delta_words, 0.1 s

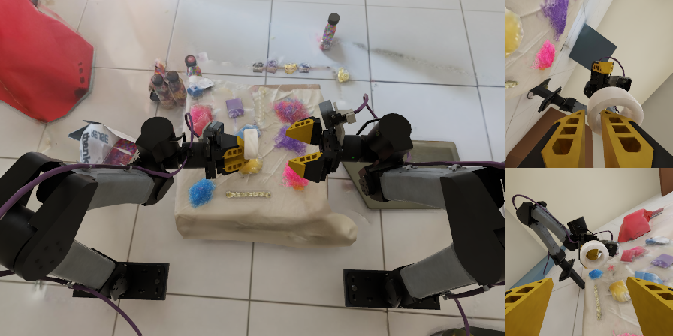R 82 560 229, -100 0 4, 4 49 87, 93. L -18 590 226, 99 10 8, 4 -83 55, 16. Camera 962, 0 95 31, 100 0 0

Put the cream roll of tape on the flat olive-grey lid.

R down 3 near 1 tipaway 0 L right 2 up 4 near 5 tipaway 4 cw 2 tipright 2 close 16
